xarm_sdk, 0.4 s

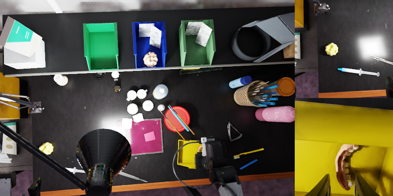R 258 -293 35, 11 0 -99, -2 -100 -1, 29. L 269 351 309, 48 -1 -88, 1 -100 1, 98. Camera 450 -3 1018, 8 -6 -99, -6 -100 6
right.set_servo_cartesian([258.0, -292.5, 34.8, -179.7, -6.2, -1.2])
right.set_gripper_position(252)
left.set_servo_cartesian([269.0, 350.5, 309.5, 179.3, -28.4, 0.7])
left.set_gripper_position(850)

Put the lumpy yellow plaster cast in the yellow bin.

right.set_servo_cartesian([258.3, -299.9, 137.1, -179.8, -11.0, -0.7])
right.set_gripper_position(263)
left.set_servo_cartesian([269.0, 350.5, 309.6, 179.3, -28.4, 0.7])
